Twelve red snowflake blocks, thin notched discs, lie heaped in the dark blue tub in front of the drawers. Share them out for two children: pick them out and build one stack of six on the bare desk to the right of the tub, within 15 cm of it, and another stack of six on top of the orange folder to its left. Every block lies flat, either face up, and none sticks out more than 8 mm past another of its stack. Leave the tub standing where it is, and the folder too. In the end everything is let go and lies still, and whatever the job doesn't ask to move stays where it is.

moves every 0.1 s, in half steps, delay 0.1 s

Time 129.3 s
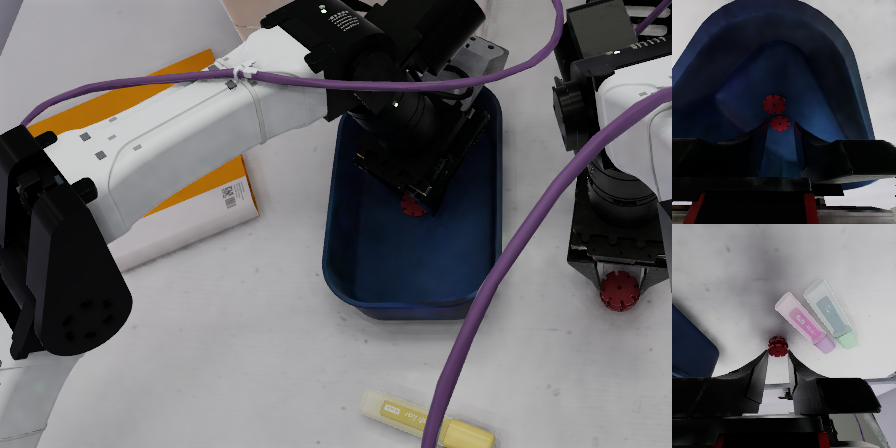C558 R516670321503599513597501475030 L472670351516596521578500437041

hold
hold
hold
hold
hold
R500496500500500500514 L498502499499498502482
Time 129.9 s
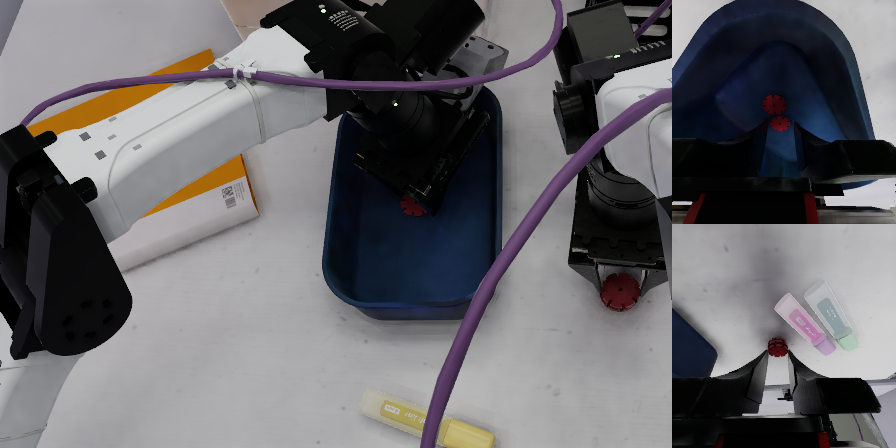C558 R516671321503599513597500476030 L472670351517596520578500437041

R500496500500500500512 L500502500499498502482
R500490500500500500510 L498502501499498502487
R500484500 L498502501499498502493
R500472500500498500500 L498484501502498499493
R499462504502494501500 L498466501503498497493
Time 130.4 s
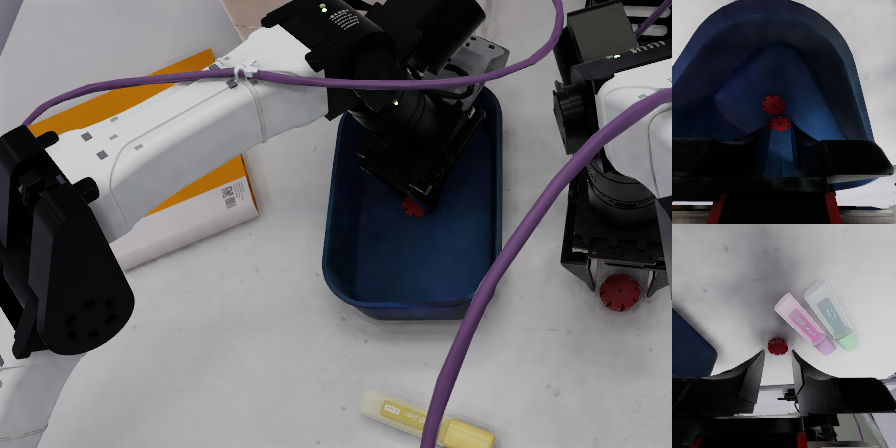C558 R516670321503599513597500476042 L472670351517597520578499437030

R495436505504484501500 L498424499506494491490
R493414504506476502500 L496384499512492487490
R486388507508462502500 L489330501516488479490
R481368509509452505500 L484278504522482471490
R459376522509442505500 L437284510518478478490
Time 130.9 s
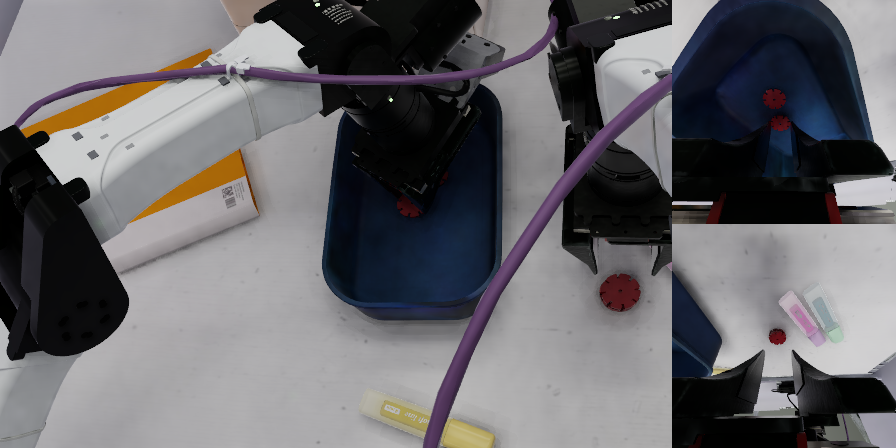C558 R516661323502599514599500486042 L471666350517597520578499438030

R438392529505434505500 L391314514509476490490
R417428538503428505500 L344376512500474500490
R408462544498424506500 L315434502491474510490
R404494549495424505500 L308468492489478511490
R406504551495424505500 L321462498495482505490
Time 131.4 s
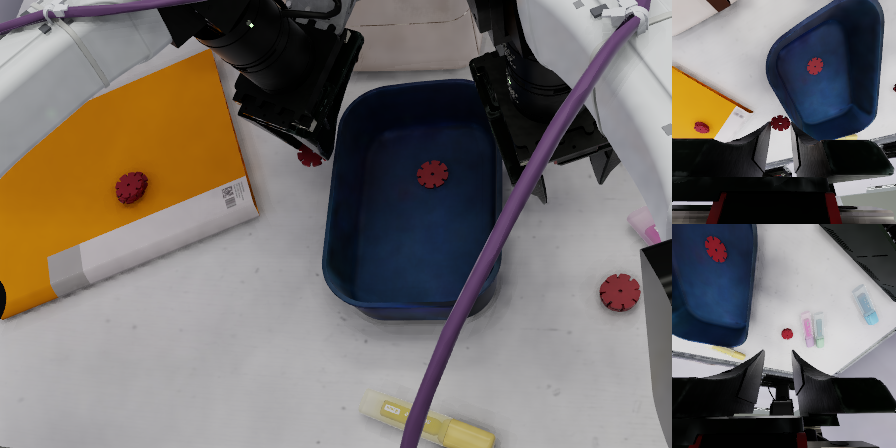C558 R505645333496598521597499526042 L448646354514596523588499452030

R403498559500424506500 L330452510503486497490
R401494560502424507500 L337446523510488492490
R402498559502426509500 L342450534515490490490
R404506557502428509500 L345456539515494490490
R417532548500434508500 L359470539515498492490
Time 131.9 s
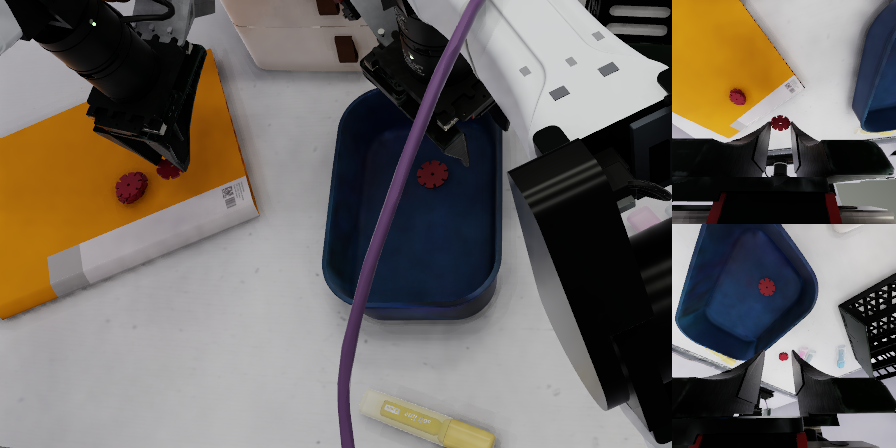C558 R488647348487597518576498565042 L411646357506598518594500466030

R427552541498440506500 L370482536515502492490
R447570527497452505500 L422508521514508493490
R459576520498462508500 L466528510514514493490
R468568512500474508500 L498528506514514493490
R470562511503484511500 L512520509517512492490
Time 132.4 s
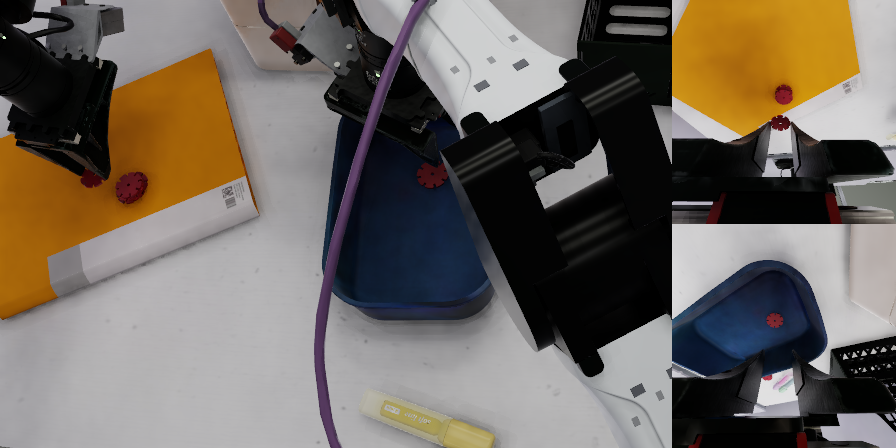C558 R480659355483598512554499584042 L389653361506598516596499471030

R467552508503488511500 L510502517519506493490
R465546505501492511500 L506496516519504493490
R462532502501492511500 L507484512516502494490
R463524498501494511500 L510478511514504493490
R471516494499494510500 L509472506512502495490
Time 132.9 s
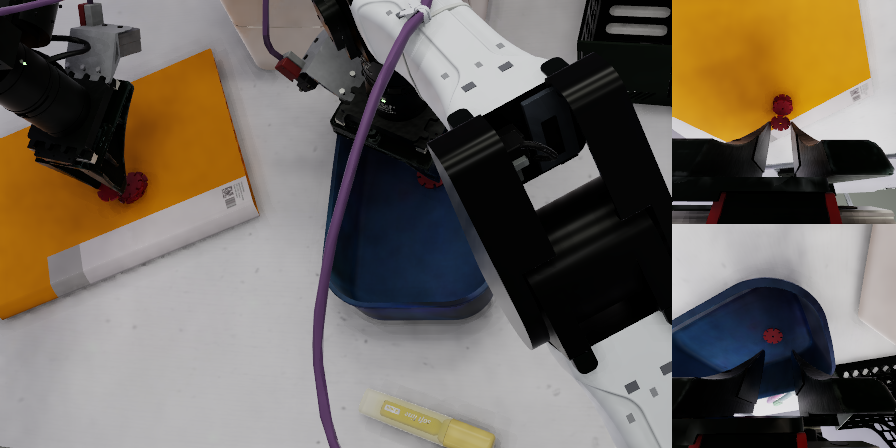C558 R478668356482598513550498587042 L389660361508598519595498468030

R475510493497496510500 L509470505512502495490
R478504496497496510500 L508470502510502494490
R479502494497496510500 L508470502510502494490
R479502494497496510500 L508472502509502496490
R479502494497496510500 L506474502509502496490
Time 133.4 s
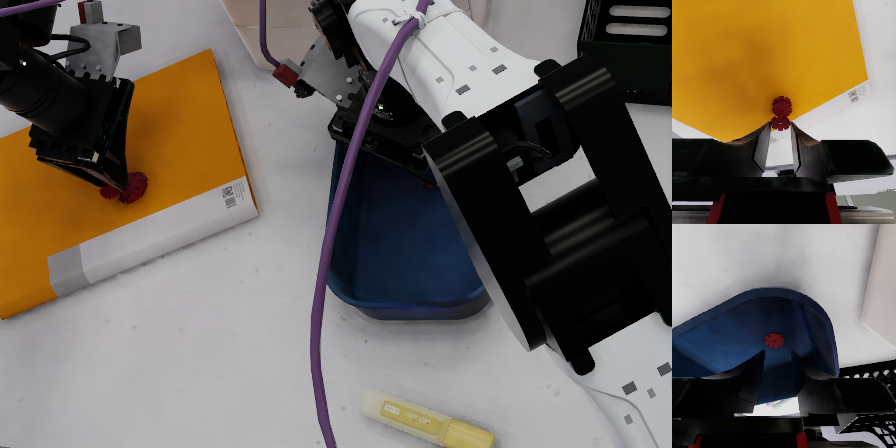C558 R477669356482597513549498587042 L389659362509597521595498468030

R483502495498498508500 L503480503507502498490
R487502494 L502492501
R493504496
R497504497 L500506500
L500506500
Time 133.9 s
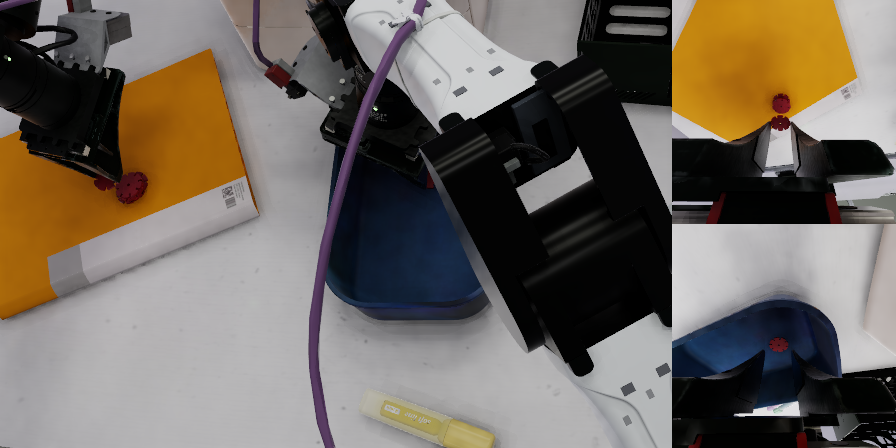C558 R474669356477597512548500588042 L390656362511596525594498467030

L500506500
L500506500
L498506499
L498506499
L500506500
L500504500
L500504500
R505508503 L506514508502500499490
R509516506497502497500 L512522516507502498490
R508520508 L510522515507500498490
R508520508 L508520510
R506506510 L506520508
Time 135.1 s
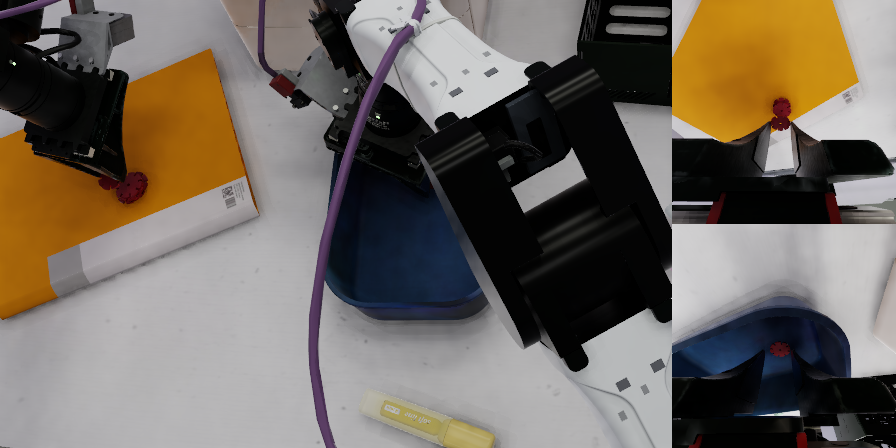C558 R474673355478597510547502588042 L390657364511596527594498467030

R504506509 L505526503
R504506509 L506530502
R504506509 L506530502
R504506509 L505524503
R504506509 L506520502
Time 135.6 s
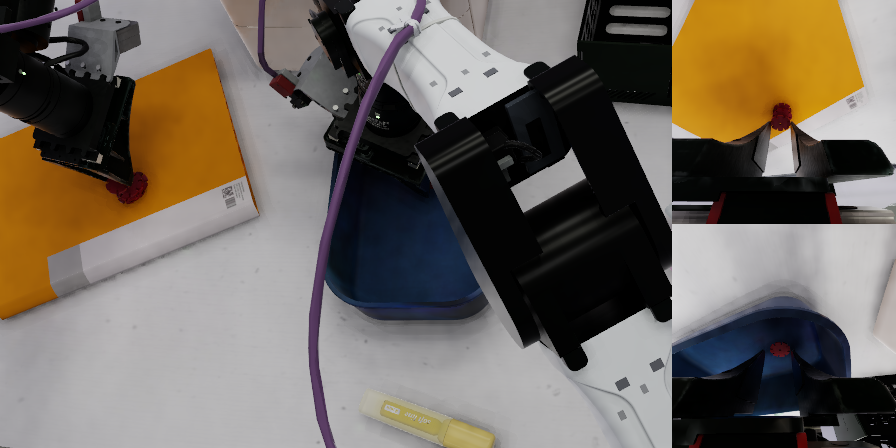C558 R474673355478597510547502588042 L390661364511595528594498467030

R504506509 L506514502
R502506509 L506510500
R500506508 L506508500
R500506506 L504508499
R501506504 L505508497
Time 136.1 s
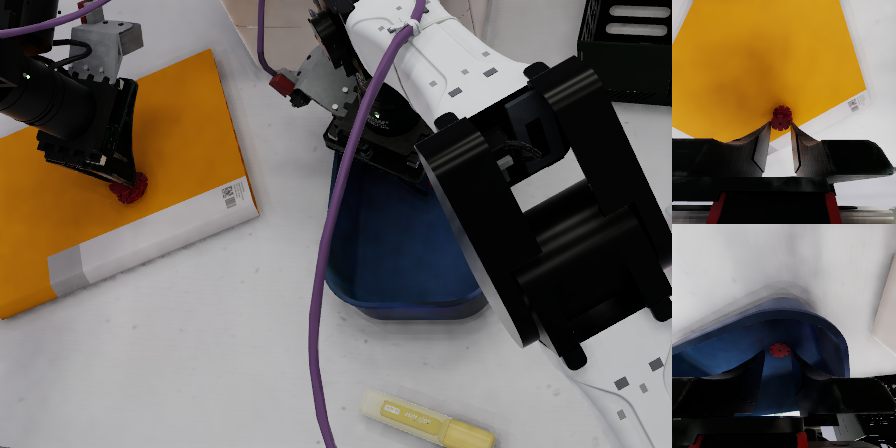C558 R474673356478597510548502588041 L390662365512595528594499467030

R501506502 L505508497
R501506502 L505506497
R501506502 L504502499
R501506502
R501506502
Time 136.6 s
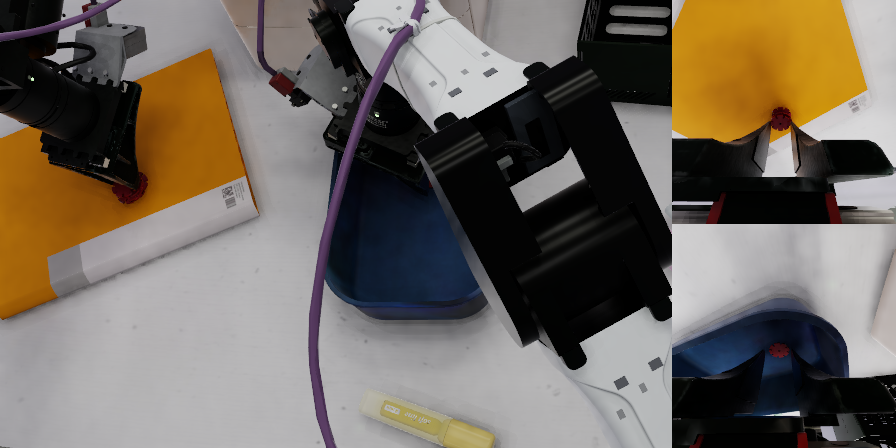C558 R474673356478597510548501588041 L391663364512595528594498466030

R501506502
R501506502
R501506502
R501506502
R501506502500500500481 L500498500500500500514
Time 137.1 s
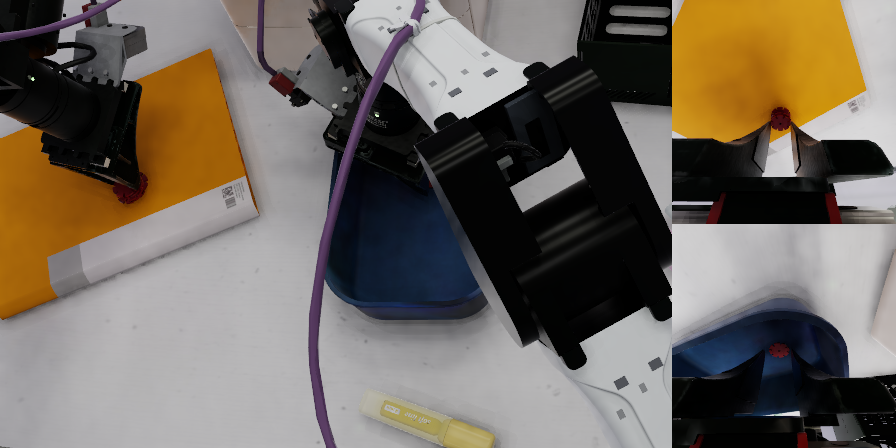C558 R474673356478597510548501588041 L391663364512595528594498467030

R501506502500500500481 L500498500500500500512
R500506500499500502486 L500492500500502500510
R501506496498500499493 L500486500
R501488496498504499493 L500474500
R502470499498508499493 L500460500
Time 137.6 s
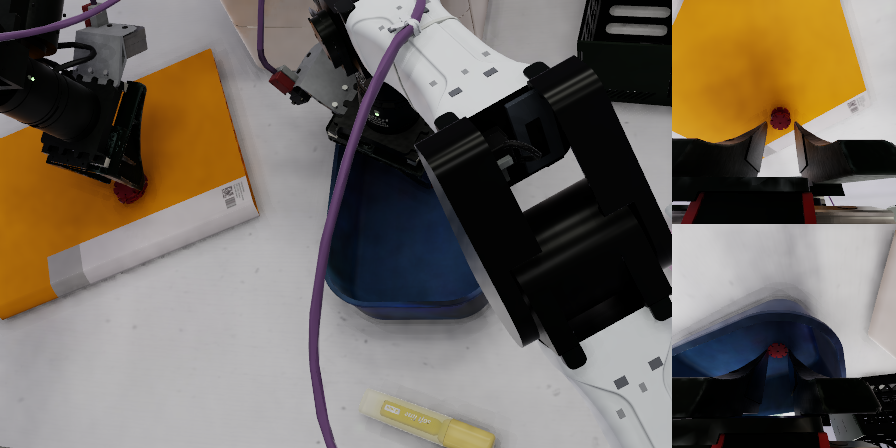C558 R474673356478597511548501588030 L391663364512595527594498467042

R502428499499522502490 L499450502
R505388497503536503490 L500442508
R520338480505560505490 L495434503511500497500
R536304466505578505490 L489426495518500494500
R578320424499596504490 L475422470539498488500
